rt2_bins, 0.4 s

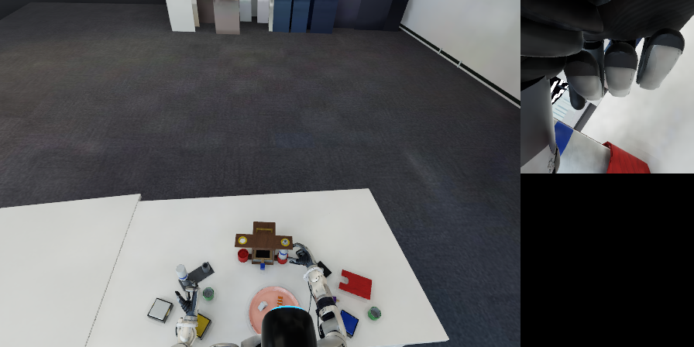R 409 -95 76, 28 86 -42, -95 30 -2, 42, tips -15 -70 126, -15 -125 125, -1 -82 78, 13 -84 73, 29 -89 66. L 269 321 89, 68 70 -21, 73 -64 24, 42, tips 18 62 135, 17 118 134, 20 80 82, 32 83 74, 44 86 63. Camera -127 66 1125, 68 -3 -73, -1 -100 3

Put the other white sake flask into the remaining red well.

0 128 128 128 128 128 128 116 128 128 128 128 128 128 128 128 128 128 128 128 128 128 128 139 122 121 162 142 103 119 128 128 128 128 128 128 128 128 128 128 128 128 128 128 128
